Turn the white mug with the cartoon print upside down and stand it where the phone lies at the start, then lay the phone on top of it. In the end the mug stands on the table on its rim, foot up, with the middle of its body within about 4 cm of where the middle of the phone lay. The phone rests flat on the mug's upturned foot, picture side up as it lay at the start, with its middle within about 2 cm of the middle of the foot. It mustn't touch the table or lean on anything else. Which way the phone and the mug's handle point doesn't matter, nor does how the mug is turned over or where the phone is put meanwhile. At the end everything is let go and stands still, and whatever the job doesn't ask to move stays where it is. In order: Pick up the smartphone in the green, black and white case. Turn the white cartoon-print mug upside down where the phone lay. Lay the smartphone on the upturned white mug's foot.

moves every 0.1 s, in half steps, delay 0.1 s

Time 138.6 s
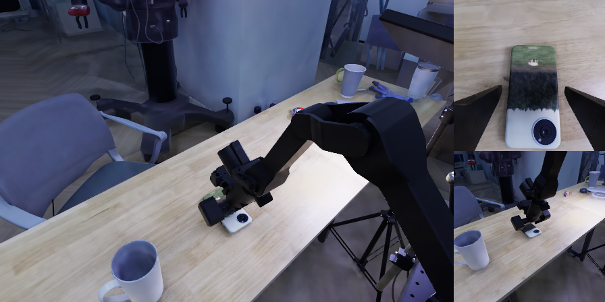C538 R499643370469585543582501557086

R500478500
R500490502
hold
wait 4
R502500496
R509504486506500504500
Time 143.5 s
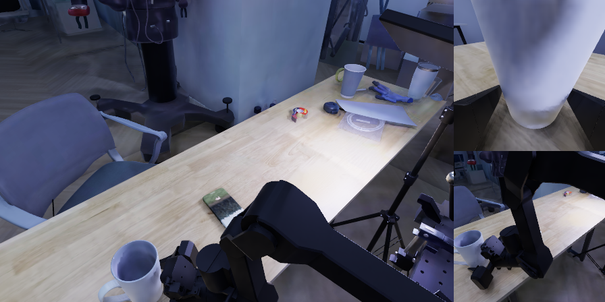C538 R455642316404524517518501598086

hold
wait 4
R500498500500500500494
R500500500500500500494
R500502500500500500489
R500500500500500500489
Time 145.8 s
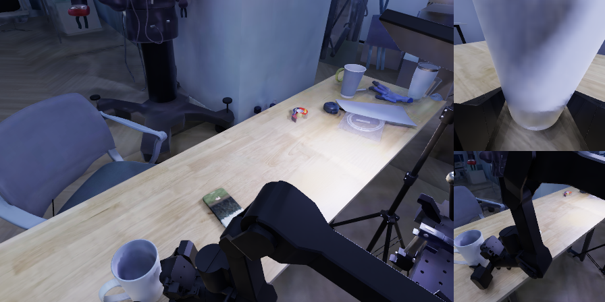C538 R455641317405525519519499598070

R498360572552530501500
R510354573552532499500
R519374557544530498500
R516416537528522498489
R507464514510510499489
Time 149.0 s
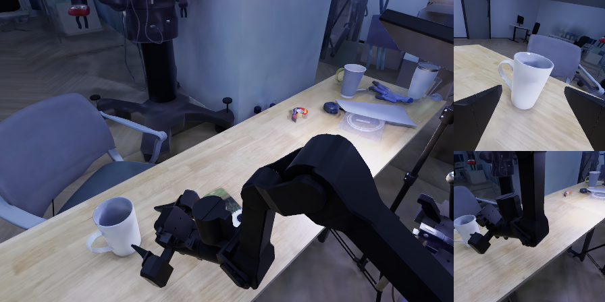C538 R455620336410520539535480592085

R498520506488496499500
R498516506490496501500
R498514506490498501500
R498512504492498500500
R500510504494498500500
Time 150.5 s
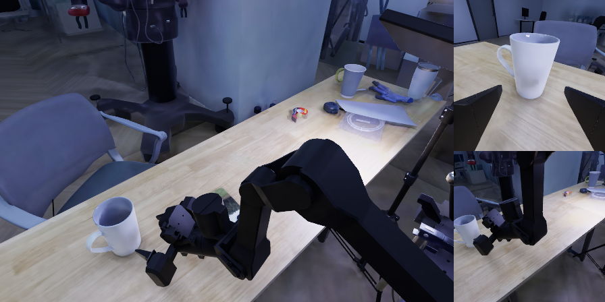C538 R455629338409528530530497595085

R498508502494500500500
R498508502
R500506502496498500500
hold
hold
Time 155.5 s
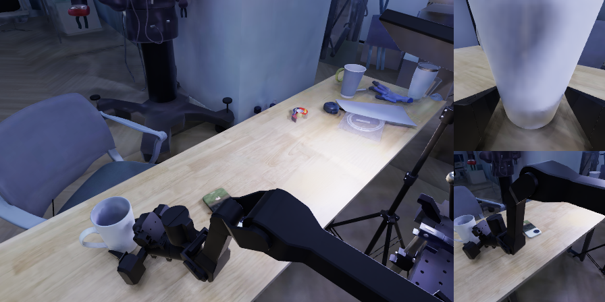C538 R435642345406519529530501596085

hold
R496498498
R492498498
R492498498
R492500498
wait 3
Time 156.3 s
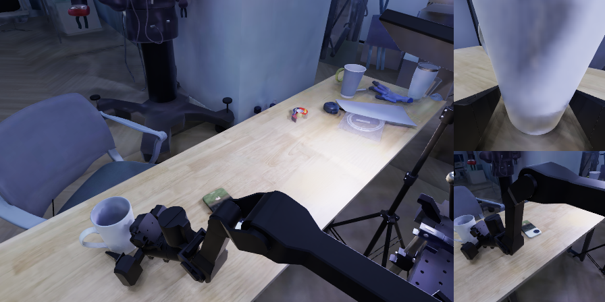C538 R433642345406519528529501596085

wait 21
R500500500500500500494
R498498500500500500494
R500500500500500500489
R500500500500500500489
R500500500500500500489
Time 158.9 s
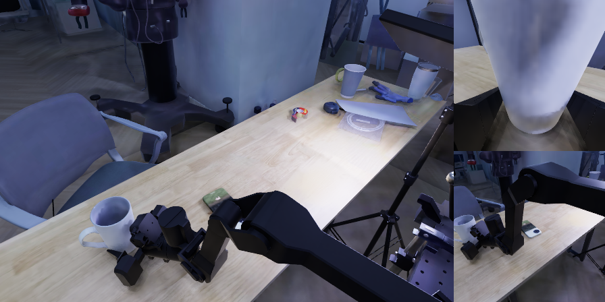C538 R433642345406519528529501596072

R500498500500500500489
R502500500500500500489
R500500500500500500489
R500500500500500500504
hold
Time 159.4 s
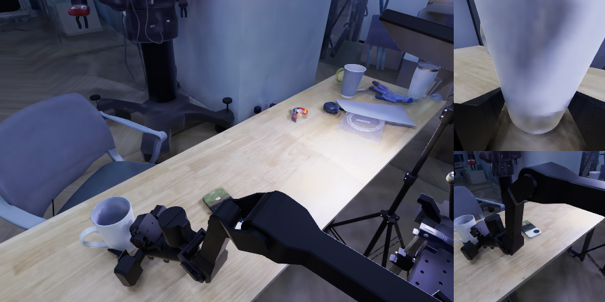C538 R433642345406519528529502596070

hold
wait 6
R502484508506504498500
R508444529520512497500
R521394547538522494500
R533356558551528491500
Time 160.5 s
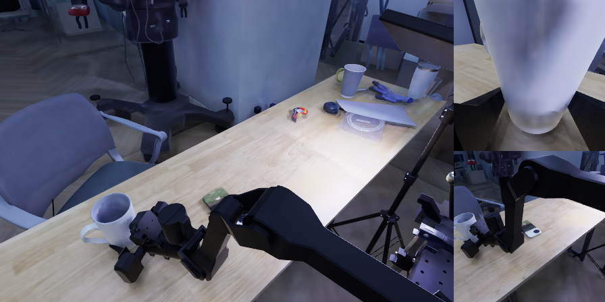C538 R435634349409519537536489593070

R545352553551530489500
R548372541543528488500
R537418524527520491500
R516462509512508497500
R502488500
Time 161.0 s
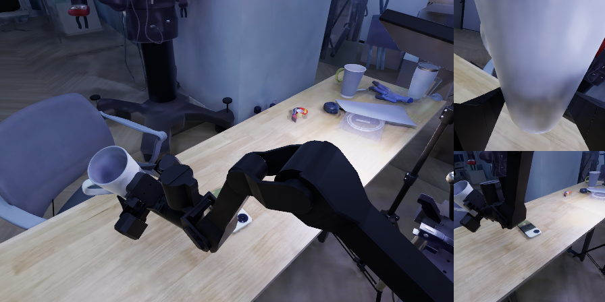C538 R443609359419511558549459577070

R498494498
R498494500
R498496500
R498494500
R498496500
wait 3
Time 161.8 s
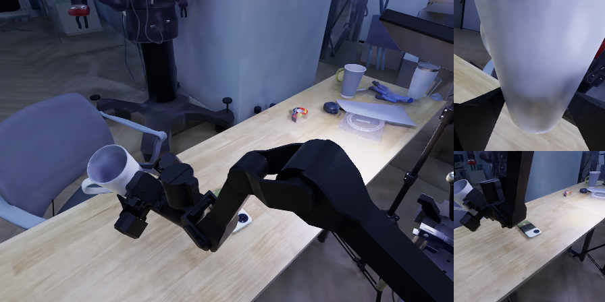C538 R443608359419510557549459577070

hold
R500500500533498476500
R500500500567496450500
R502500500584494437500
R500500498584494439500
R500502500584494439500
R502502502584494439500
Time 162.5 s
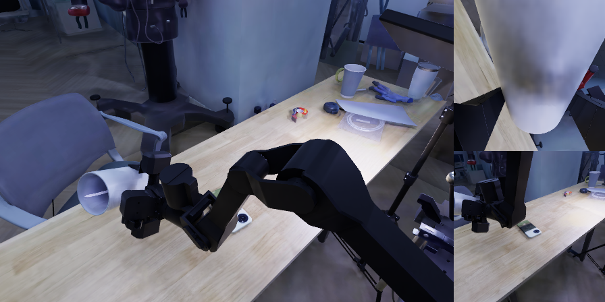C538 R443608359419511557510406532070

R502500502584492439500
R500502500584492439500
R500500500584494439500
R500500502583494441500
R500502500584494439500
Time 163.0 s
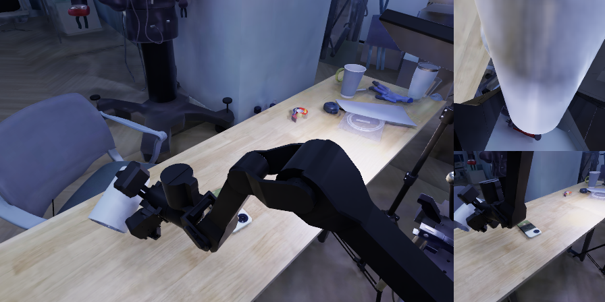C538 R444608359419511558464413467070

R500502500584494439500
R500500500550496463500
R502502502515498487500
hold
hold
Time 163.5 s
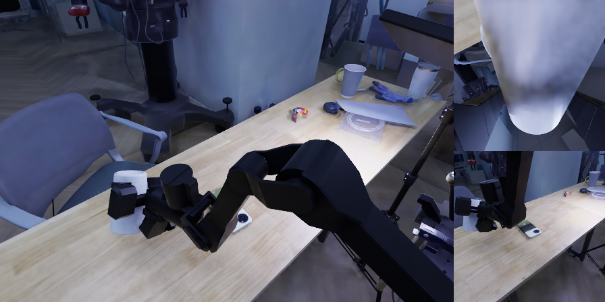C538 R444608359419512558445450433070

R517504521504504500500
R560510578514518495500
R620518643527534487500
R680526688537546480500
R725532697540552474500
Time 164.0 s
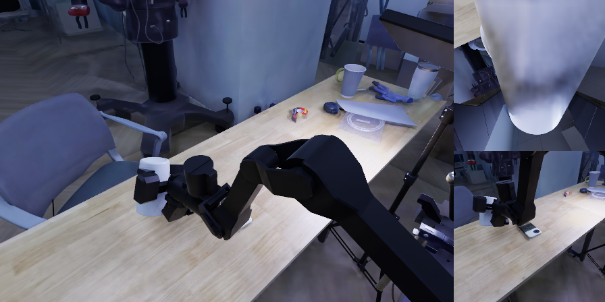C538 R459610378429508570433461436070

R746532676538554470500
R744528640534552470500
R703522596526542473500
R627514549515526483500
R551506519506510492500
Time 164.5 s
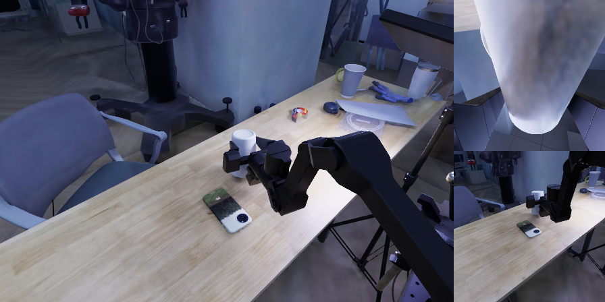C538 R515617414464497593407495464070

R506502502
hold
hold
hold
hold
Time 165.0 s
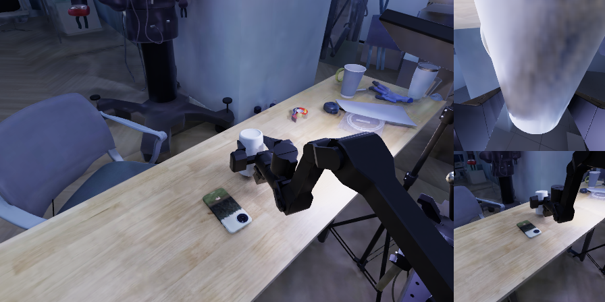C538 R518617415465496594406498465070

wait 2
R502504500
R500508500
R500510500
R500510500
R500510500
R500508500
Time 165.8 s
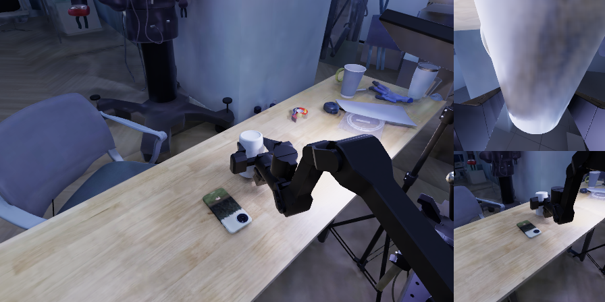C538 R518619415465496594406498465070

R500508500
R500508500
R500508500
R500506500
hold
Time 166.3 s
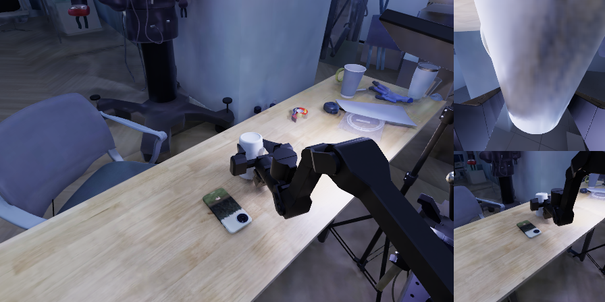C538 R518620415465495594406498465070

hold
hold
R500504496498500500509
R502506494
R504508492
R504506492500502500509
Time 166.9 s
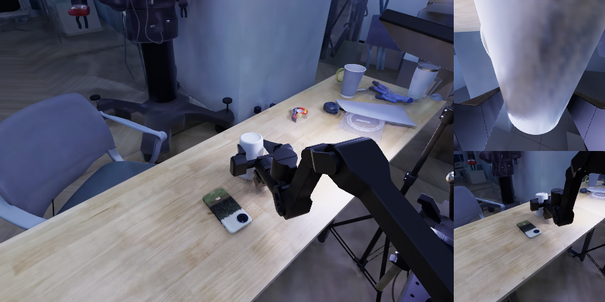C538 R518621414465496594406498465072

R504508492
R503510490
R505512490
R505510490
R503508490
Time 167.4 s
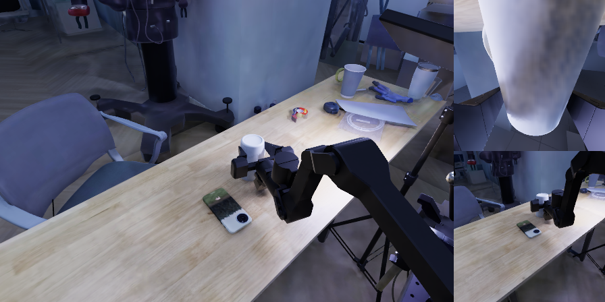C538 R518621413465495594406498465073

R502510492
R502508494
R502508498
R502508498
R500506498
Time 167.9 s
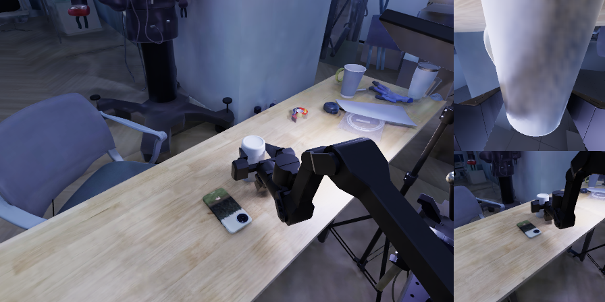C538 R519621412465495594406498465073

R502506498
R502506498
R500506498
R500504498
hold
hold
R500504500
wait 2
R500502500500498500514
R500500500500498500513
R502500500500500500507
R498492500
R498496500
hold
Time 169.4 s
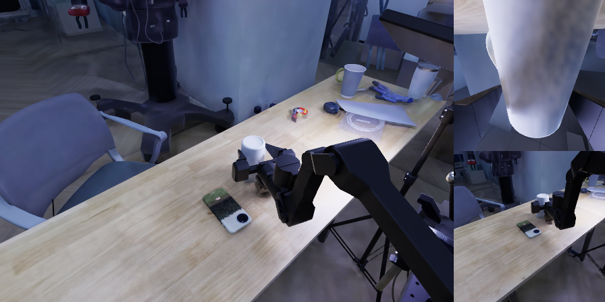C538 R519623411465496594406498465085

hold
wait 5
R502500500496500498500
R500494496486500495500
R505492486474500491500
R509488474467500488500
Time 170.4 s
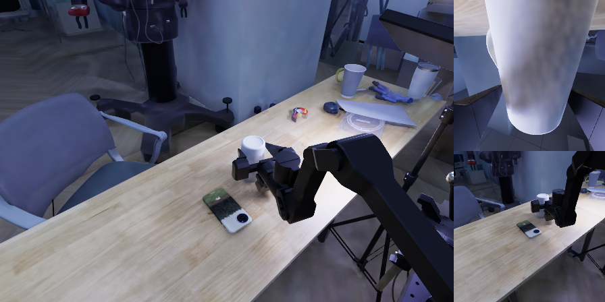C538 R519621411465502594406498465085

R516490457461500486500
R521492441459500486500
R524496433463500486500
R521500439471500488500
R514502457480500493500
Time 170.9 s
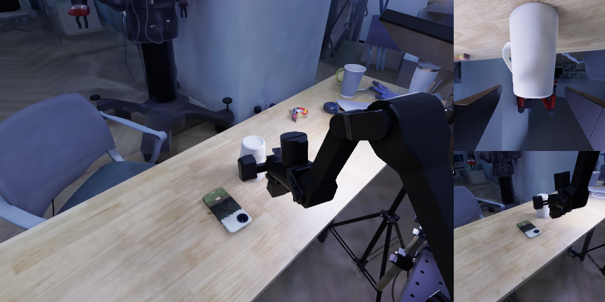C538 R524619399467534588406498466085

R509500480490500495500
R502500494
hold
hold
hold
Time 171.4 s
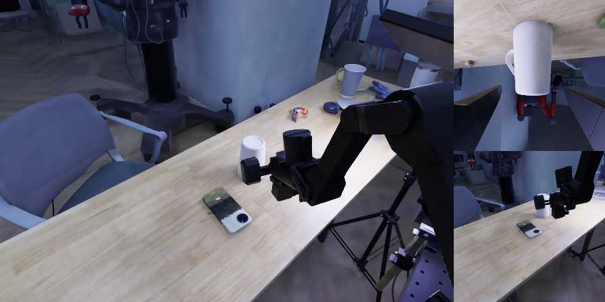C538 R525619395468541586406498466085

hold
R494506496498498500500
R475522487488494497500
R450538471478490493500
R430552456469486488500
R421558441465484484500
R424558430463484482500
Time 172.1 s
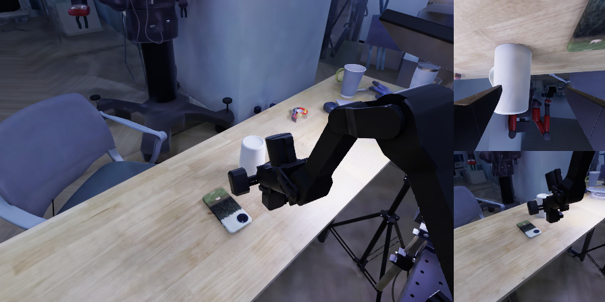C538 R515627388465556575409498459085

R432552424465484480500
R444544427469484482500
R459530442477488485500
R478518463485494489500
R491504485494498496500
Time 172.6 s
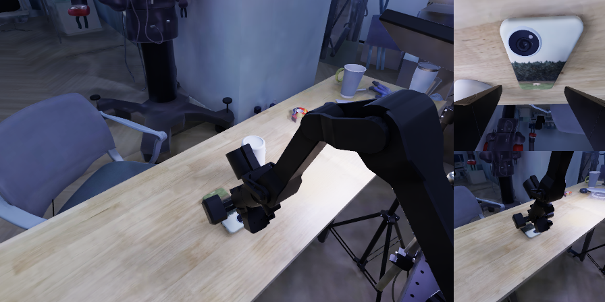C538 R501638371467578553415499448085

hold
R500498502
hold
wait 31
R500506504
R500510504
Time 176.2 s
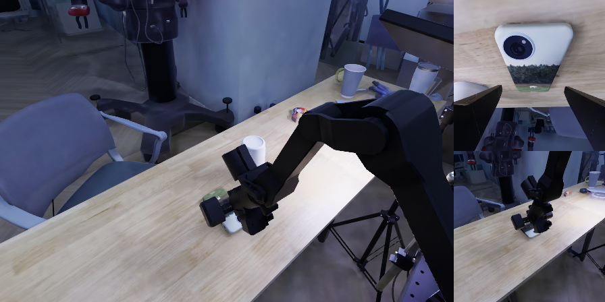C538 R501639370468579552415500448085

R498514504
R496512504
R496512504
R498508504
R498508502
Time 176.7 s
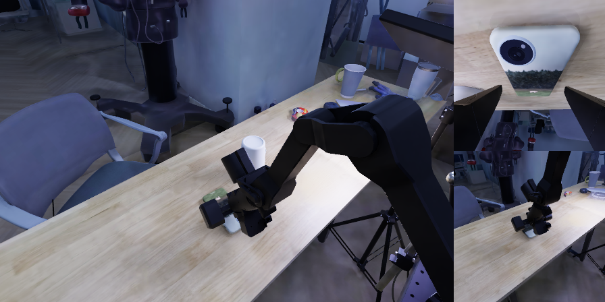C538 R500642371468579552415500448085

R500508502
R498508504
R498510504
R496508504
R498510500
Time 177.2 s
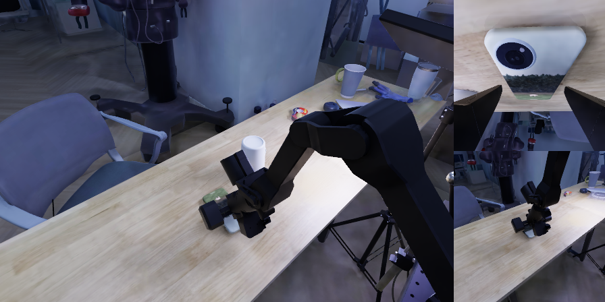C538 R500644371468579552415500448085

R498508502
R498508502
R496508502
R498506502
hold
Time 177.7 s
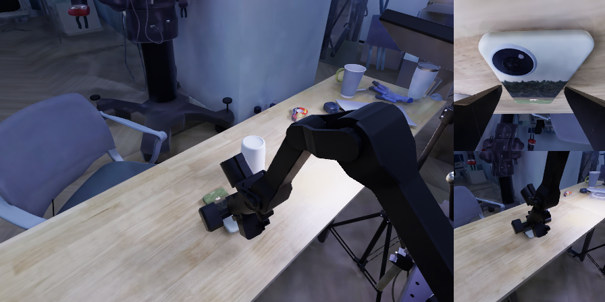C538 R499646372468579552415500448085

hold
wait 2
R498500500500498500495
R500500498500498500495
R500500500500498500490
R502500500500500500490
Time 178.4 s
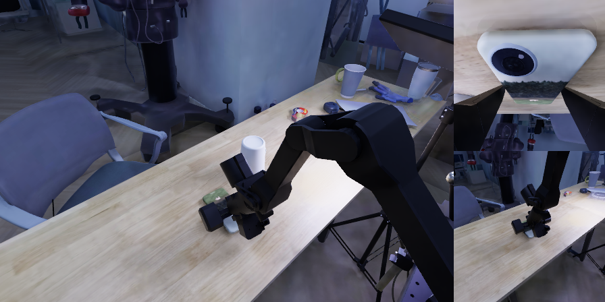C538 R499646372468579552415500448077

R500500500500500500495
R500500500500500500490
R500500500500500500495
R498500498500500500495
R500500500500500500490
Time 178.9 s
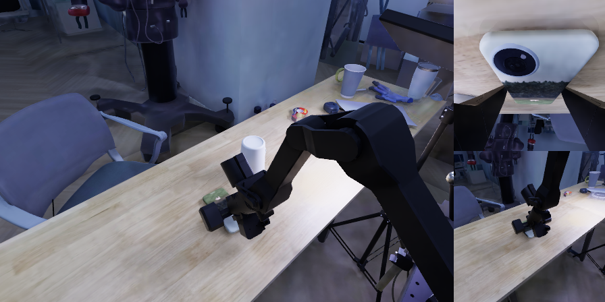C538 R499646372468579552415500448072

R500502498500498500495
R502500500500500500495
R500500500500500500495
R498502500500500500505
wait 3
R500490506
R503464520500502500500
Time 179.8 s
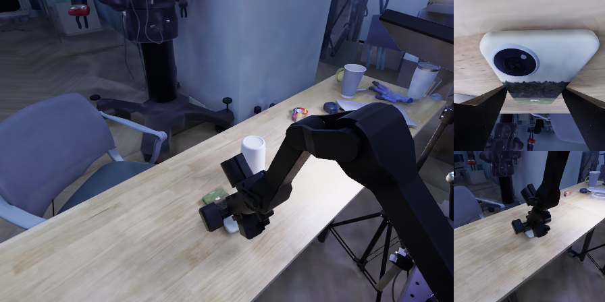C538 R499646372468579552415500448072

R508430539500506500500
R515396555500508502500
R523376555502510502500
R529370548502510500500
R530376536502508500500
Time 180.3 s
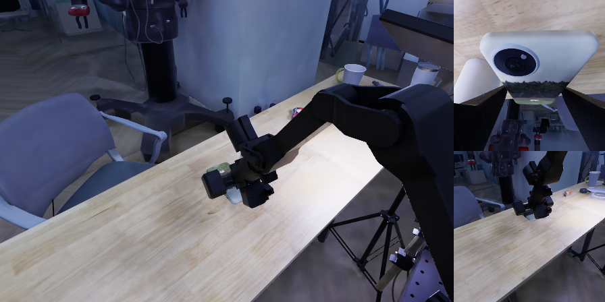C538 R503622383471579554411499454072

R529398524500506500500
R519432513
R508470506
R500492502
hold
